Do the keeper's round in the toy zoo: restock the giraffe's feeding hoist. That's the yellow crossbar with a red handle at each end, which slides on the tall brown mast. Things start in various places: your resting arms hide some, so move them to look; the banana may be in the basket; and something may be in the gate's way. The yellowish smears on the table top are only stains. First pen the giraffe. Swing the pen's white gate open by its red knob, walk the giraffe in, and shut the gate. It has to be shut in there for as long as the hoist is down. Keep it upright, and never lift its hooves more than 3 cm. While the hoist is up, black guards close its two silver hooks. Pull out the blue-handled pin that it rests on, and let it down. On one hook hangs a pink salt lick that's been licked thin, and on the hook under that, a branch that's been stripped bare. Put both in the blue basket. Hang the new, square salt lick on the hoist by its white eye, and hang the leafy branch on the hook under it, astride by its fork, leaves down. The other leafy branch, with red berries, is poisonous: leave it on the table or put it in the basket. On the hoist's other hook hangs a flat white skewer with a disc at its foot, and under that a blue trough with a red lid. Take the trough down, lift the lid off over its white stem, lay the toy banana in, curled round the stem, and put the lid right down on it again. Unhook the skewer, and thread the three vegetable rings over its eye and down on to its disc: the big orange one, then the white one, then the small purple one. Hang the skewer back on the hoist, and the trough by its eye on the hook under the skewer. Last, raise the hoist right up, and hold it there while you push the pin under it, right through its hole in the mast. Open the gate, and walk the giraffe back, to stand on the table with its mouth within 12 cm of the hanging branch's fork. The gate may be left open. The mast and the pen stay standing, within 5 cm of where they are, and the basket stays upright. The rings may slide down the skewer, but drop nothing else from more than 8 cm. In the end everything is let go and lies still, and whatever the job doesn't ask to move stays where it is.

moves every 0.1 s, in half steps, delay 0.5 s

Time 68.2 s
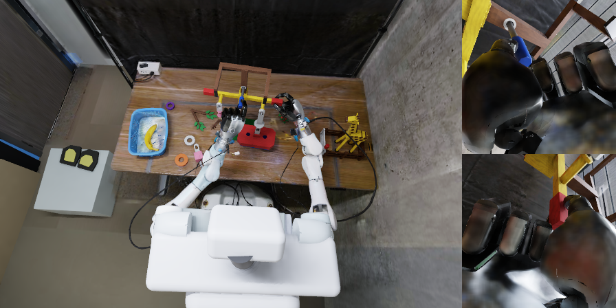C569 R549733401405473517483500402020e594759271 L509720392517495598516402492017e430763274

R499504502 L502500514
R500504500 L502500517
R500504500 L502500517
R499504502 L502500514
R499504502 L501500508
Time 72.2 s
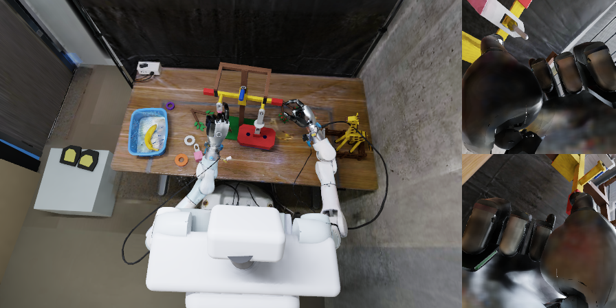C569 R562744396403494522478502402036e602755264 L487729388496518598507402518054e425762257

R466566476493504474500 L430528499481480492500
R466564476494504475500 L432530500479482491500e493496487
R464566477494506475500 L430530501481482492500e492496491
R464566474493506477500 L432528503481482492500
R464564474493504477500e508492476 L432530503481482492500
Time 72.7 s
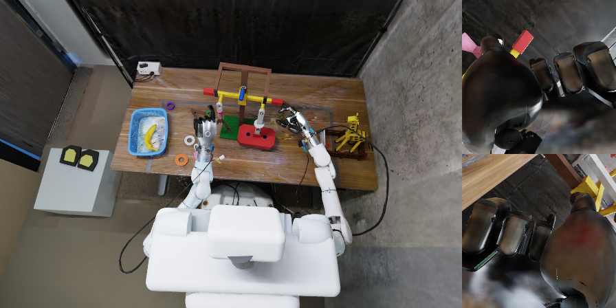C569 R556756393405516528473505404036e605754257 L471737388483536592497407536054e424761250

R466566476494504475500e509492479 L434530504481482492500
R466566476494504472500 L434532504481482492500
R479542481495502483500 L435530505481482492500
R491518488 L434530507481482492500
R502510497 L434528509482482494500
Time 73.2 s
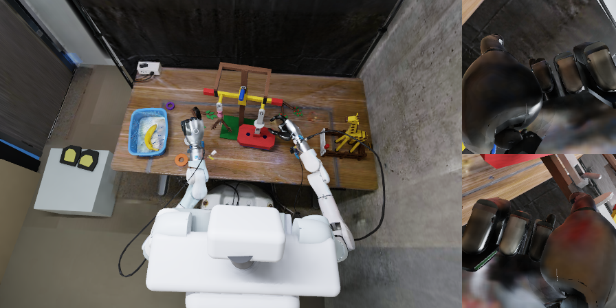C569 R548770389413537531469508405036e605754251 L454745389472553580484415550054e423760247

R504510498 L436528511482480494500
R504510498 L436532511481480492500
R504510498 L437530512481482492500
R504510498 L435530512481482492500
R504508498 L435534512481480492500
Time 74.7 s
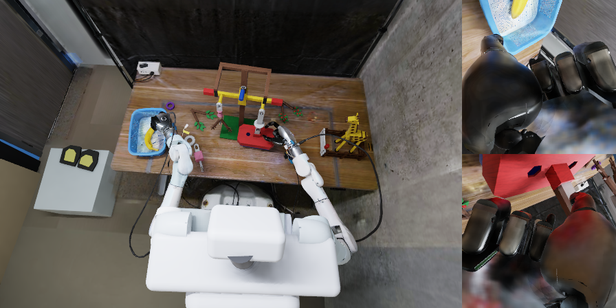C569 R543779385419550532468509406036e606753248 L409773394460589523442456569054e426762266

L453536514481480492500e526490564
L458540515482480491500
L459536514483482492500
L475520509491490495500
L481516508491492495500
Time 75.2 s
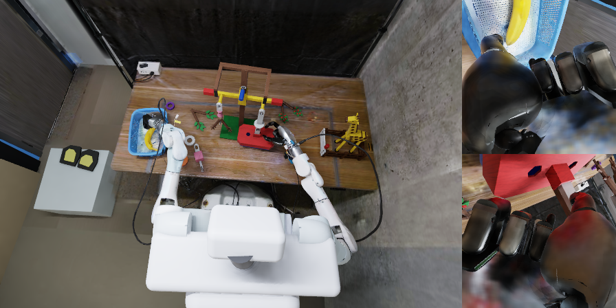C569 R543779385419550532468509406036e606753248 L396784397463593500429472565054e428760280

L482520506490492497500e521490534
L481520505490492497500e526490535
L488518506492492494500
L488512503494494495500
L489510504495494496500
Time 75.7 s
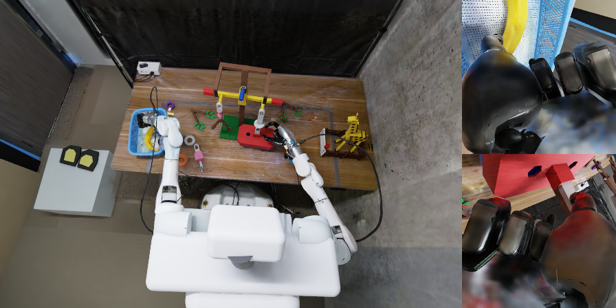C569 R543779385419550532468509406036e606753248 L387792399469594484420484558054e431757292

L490512503496496499500
L490512503494494498500e520492520
L490510503495494496500e521492522
L498508503
hold
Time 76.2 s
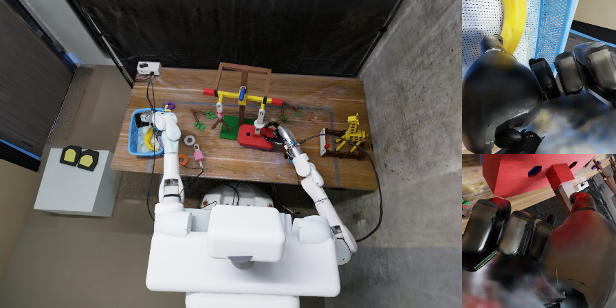C569 R543779385419550532468509406036e606753248 L383796401473593475417490554054e434755299

hold
hold
hold
hold
R482512506
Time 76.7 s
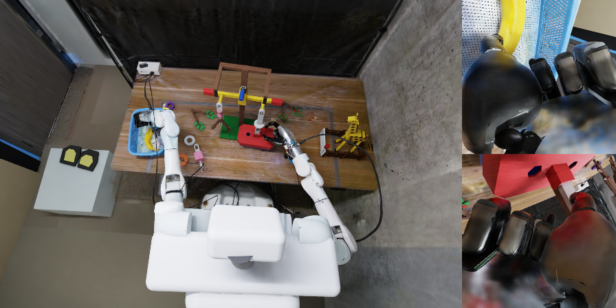C569 R543779385419550532468509406036e606753248 L381798401475592471415493551054e437753303

R465522513499502502500
R456522514
R460514512
R470510512
R474510510
R485504506502500501465
R493500502502500501465
R499498502500500500493
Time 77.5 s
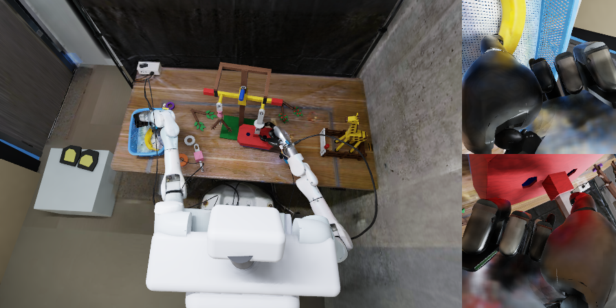C569 R537783387419550532467508406036e603755250 L381798401475593471414493551054e437753303

hold
hold
hold
R498492499
R498484496
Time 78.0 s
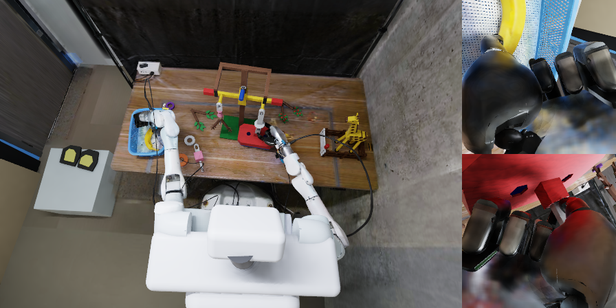C569 R533785388419549533467509406007e601757252 L381798401475593471414493551054e437753303

R497482488
R496482479
R496488476
R496488476
R499486479
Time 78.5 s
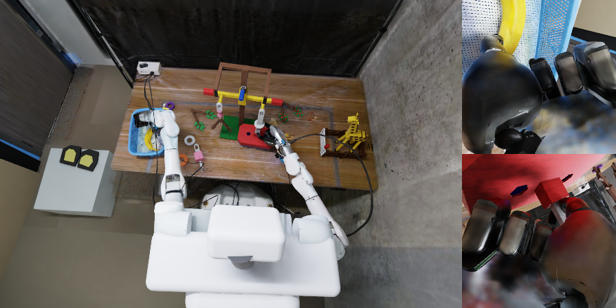C569 R533784388419550532467508406007e601757252 L381798401475593471414493551054e437753303

R498486480
R498484483
R498484483
R498486483
R498492483
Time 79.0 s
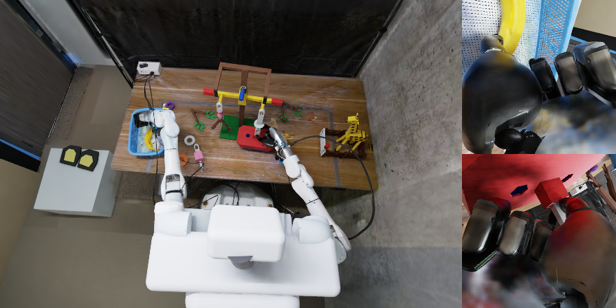C569 R532782384419550532467508406007e602756248 L381798401475593471414493551054e437753303

R498494483
R500494484
R500492484
R498494486
R499494492
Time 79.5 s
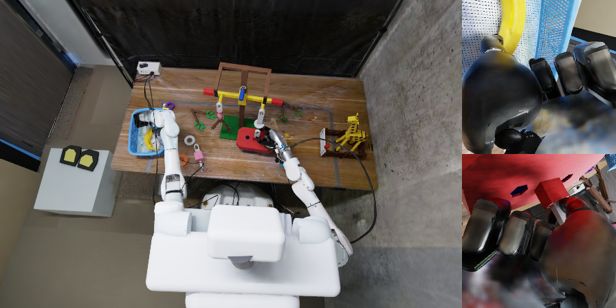C569 R531779380419549532467508406007e603755244 L381798401475593471414493551054e437753303

R500496497
R502496501
R502496501
R502496501
R502496501
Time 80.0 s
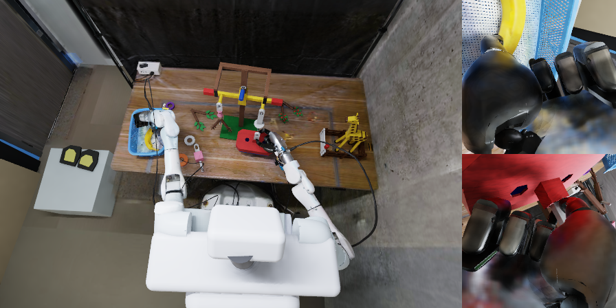C569 R531778376419549532467508406007e603754241 L381798401475593471414493551054e437753303

R502494501
R502496501
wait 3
R484506475
R471516449497500500496
R457526431
R468522450
R468520450
R468518447497498500496
R461522439494498501496
R468520450
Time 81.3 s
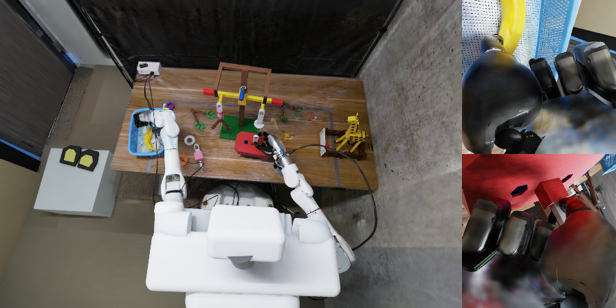C569 R528779371420550533467509406007e603754238 L381798401475593471414493551054e437753303

R476522463
R483524474
R489524481
R490520484
R490516487
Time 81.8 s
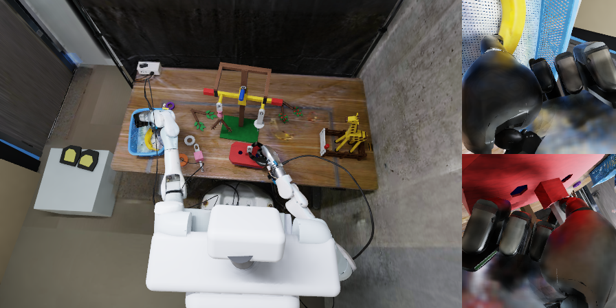C569 R521784359420551531468507406007e601752230 L381798401475593471414493551054e437753303

R493512489
R495514493
R497516498
R497516498
R497510500
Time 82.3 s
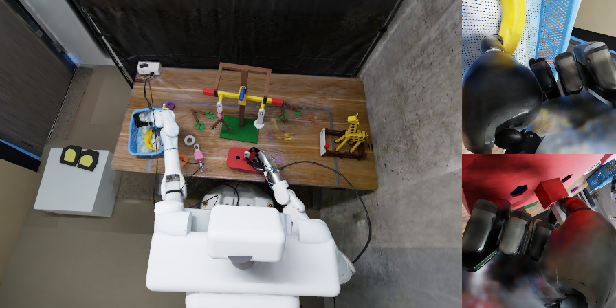C569 R518788354420551531468507406007e600752227 L381798401475593471414493551054e437753303

R497504500
hold
hold
hold
R497500500499498502524
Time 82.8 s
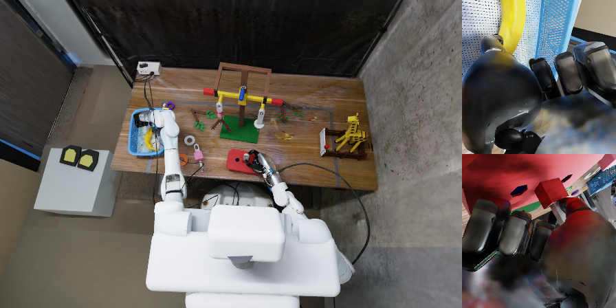C569 R517792353420551531468506406007e599752226 L381798401475593471414493551054e437753303

R500500500499498502524
R500500500500500500516
R503504500
R503504500
hold
hold
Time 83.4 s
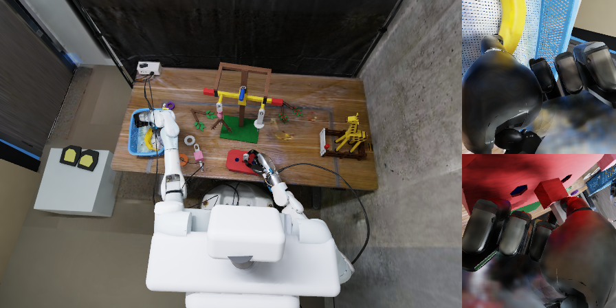C569 R517792353419550530468506405017e599752227 L381798401475593471414493551054e437753303

R522490492
R544476483
R544478483497496495513
R530490485493494489513
R522492492494496488507
R512494494498498493500
R504502498493492487500
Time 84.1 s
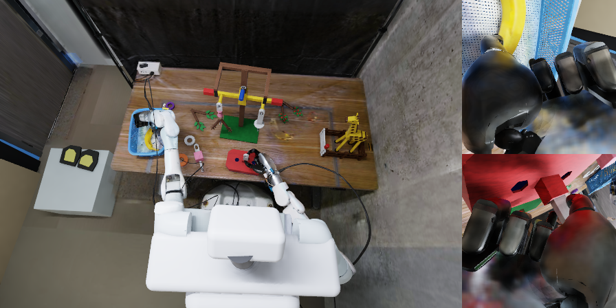C569 R519790353419550531468506406026e601751226 L381798401475593471414493551054e437753303

R496512502487486475500
R497498508495490481500
R493492512497490485500
R492506507489488479500
R493500509493488479500
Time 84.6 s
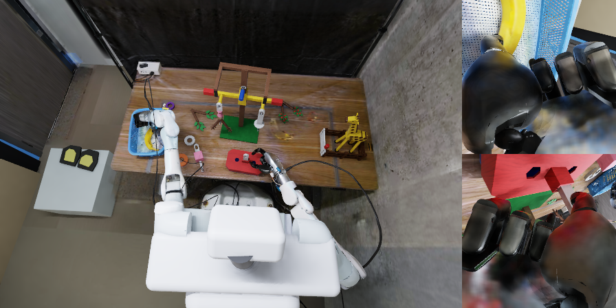C569 R525788350422557526472504404037e607746225 L381798401475593471414493551054e437753303

R493488509500492490500
R496494505
hold
hold
hold
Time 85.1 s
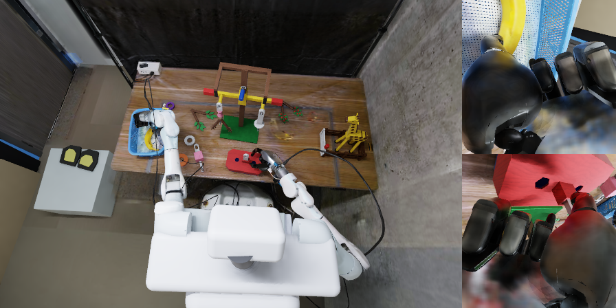C569 R525791351432573513481499402037e611746232 L381798401475593471414493551054e437753303

hold
R486518502499502502500 L502520501500506500500
R472534503 L502542504500512500500
R468536503497504500500 L502552497497510500500
R471528505 L501546493497506500500
R475518506 L501534496
R481518505 L499530494
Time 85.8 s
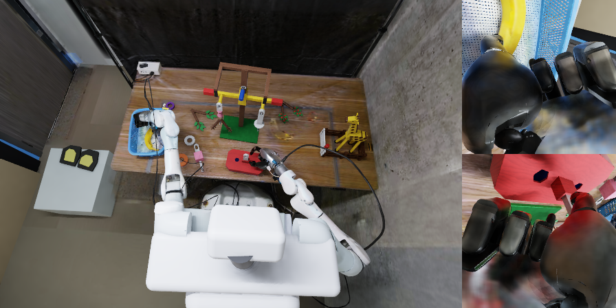C569 R524790352434574511483500401037e611746236 L381798401475593472415493552054e437753303

R492510504499500502461 L498518496498500499460
R496504502499500502461 L498508496498500499460
R499500502500500500486 L500502497500498500470
R499500502500500500486 L498502499500498500479
R500498500500500500486 L498502499500500500479
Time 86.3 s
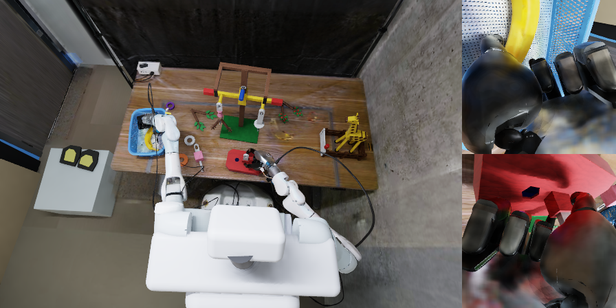C569 R518797353434575512481499402037e607751238 L381807402473592473419493558054e437755301

L500500500500500500479
R500486500 L500480500
R500474500 L498462499
R500460503 L499440502505502507490
R502454501 L502432501507504511490e506510482
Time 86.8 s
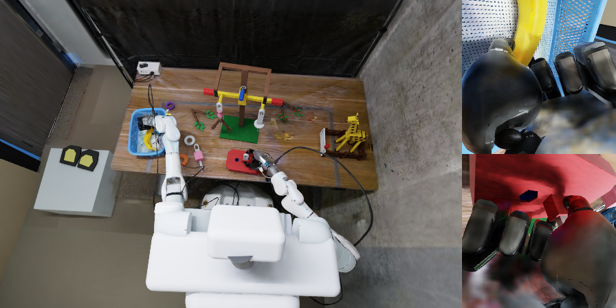C569 R517798353434575511481498402018e606751238 L381809402473592473418493557025e437755301

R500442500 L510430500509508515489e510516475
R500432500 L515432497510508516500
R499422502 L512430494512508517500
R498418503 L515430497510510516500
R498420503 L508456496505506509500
